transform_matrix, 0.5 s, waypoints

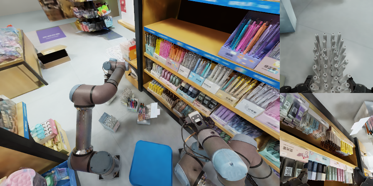R 150 -230 423, 86 -12 -50, 11 99 -5, 88. L 678 342 135, -41 28 -87, 57 82 0, 67. Camera -129 68 966, 65 -4 -76, -9 -100 -3
right matrix: -0.499 0.114 0.859 0.150 0.015 0.992 -0.122 -0.230 -0.867 -0.048 -0.497 0.423; gripper: 0.088
left matrix: -0.709 0.573 -0.410 0.678 0.498 0.819 0.284 0.342 0.499 -0.003 -0.866 0.135; gripper: 0.067

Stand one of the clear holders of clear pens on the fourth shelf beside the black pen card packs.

left matrix: -0.529 0.791 -0.306 0.685 0.687 0.611 0.393 0.369 0.498 -0.002 -0.867 0.137; gripper: 0.027
